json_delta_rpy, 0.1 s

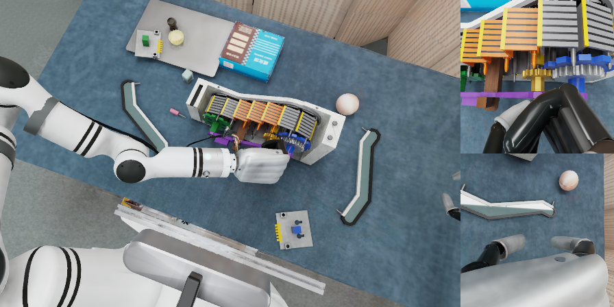R 349 -408 218, 43 40 -81, 88 -1 47, 31, tips 3 97 124, -7 125 146, -14 81 85, -30 80 74, -46 82 66. L 317 -36 135, 48 -2 -88, -3 -100 1, 16, tips 7 99 117, 27 114 142, 22 86 74, 40 82 70, 57 84 62. Camera 138 -5 751, 24 8 -97, 33 -94 1

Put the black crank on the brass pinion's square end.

{"right": {"grip": 0.34}, "left": {"position": {"x": -0.3, "y": -0.5, "z": -0.1}, "rotation": {"roll": -4.1, "pitch": 0.3, "yaw": -0.2}, "grip": 0.00}}
